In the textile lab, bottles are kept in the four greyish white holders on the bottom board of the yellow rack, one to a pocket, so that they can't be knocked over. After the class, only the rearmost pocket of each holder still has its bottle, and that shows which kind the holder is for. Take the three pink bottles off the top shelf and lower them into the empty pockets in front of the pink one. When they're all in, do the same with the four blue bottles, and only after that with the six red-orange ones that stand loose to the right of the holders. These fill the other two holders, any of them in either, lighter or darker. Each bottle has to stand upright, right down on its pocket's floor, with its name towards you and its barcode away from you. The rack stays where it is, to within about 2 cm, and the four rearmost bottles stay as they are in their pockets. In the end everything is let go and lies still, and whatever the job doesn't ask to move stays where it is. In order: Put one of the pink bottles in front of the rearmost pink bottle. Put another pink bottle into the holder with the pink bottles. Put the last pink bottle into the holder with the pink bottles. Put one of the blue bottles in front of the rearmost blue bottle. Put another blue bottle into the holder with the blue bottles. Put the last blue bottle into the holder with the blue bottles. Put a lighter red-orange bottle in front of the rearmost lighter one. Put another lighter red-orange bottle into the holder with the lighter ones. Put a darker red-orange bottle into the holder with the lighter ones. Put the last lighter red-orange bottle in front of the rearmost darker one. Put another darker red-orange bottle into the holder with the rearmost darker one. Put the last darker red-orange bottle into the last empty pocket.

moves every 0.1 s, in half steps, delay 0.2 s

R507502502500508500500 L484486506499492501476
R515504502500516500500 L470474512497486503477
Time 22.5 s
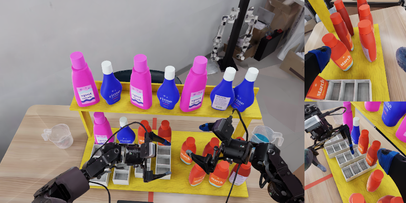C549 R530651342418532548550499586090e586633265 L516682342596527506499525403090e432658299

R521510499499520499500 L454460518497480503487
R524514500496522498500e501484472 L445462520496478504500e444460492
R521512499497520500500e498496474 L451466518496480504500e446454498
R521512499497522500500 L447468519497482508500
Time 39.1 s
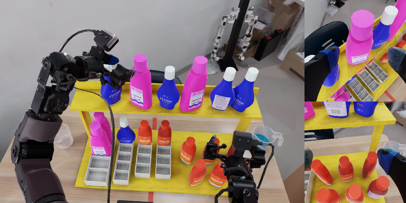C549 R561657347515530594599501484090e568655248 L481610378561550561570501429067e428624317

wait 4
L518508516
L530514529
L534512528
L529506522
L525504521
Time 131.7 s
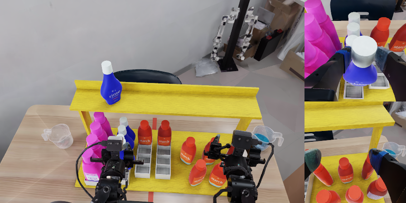C549 R561656347516529594599500483067e564659249 L473674353504537593600502495031e441670263

L491504508
L491502508504498502490e516502494
L490502510e517502492
L488502508503494500490
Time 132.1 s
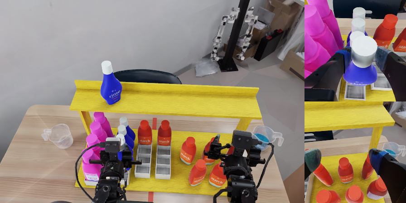C549 R561656347516529594599500483067e564659249 L471677354502537593600501498031e444670261

L491502505
L496494504
L496490504
L498488504
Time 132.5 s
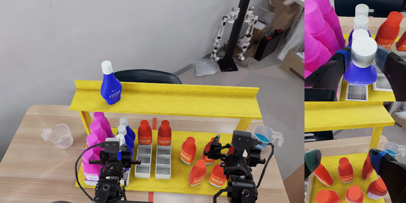C549 R561656347516529594599500483067e564659249 L470680355500538593600501499031e446671260

L498488504
L498488504
L498488504
L498490504
L499492501
L499494501
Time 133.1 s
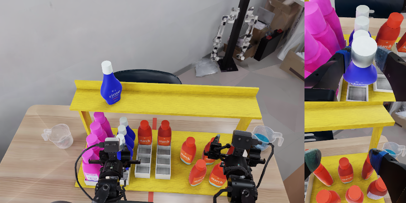C549 R561656347516529594599500483067e564659249 L470679356500537593600501500031e446671260

hold
hold
hold
L497504500503500500490
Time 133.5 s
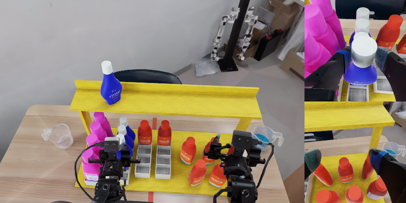C549 R561656347516529594599500483067e564659249 L470679356500536593600501500031e446671260

L496506498
L499526496
L500538494
L500538497
L502530496
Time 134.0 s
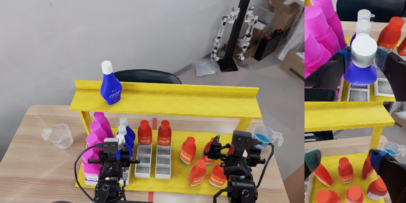C549 R561656347516529594599500483067e564659249 L469680356499533594600501501031e446670260

L501524499
L503524497
L501524499
L501522499
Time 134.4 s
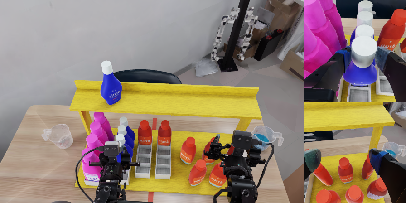C549 R561656347516529594599500483067e564659249 L469684356499534594600501501031e446670259

L501522499
L503516497
L503510497
L503506497
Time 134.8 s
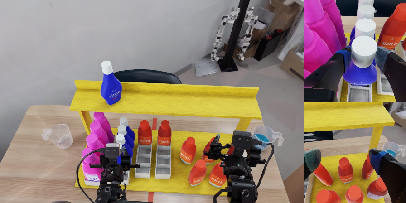C549 R561656347516529594599500483067e564659249 L469687356499534594600501501031e447670259

L503506497
L501506499
L501504499
L500504497
hold
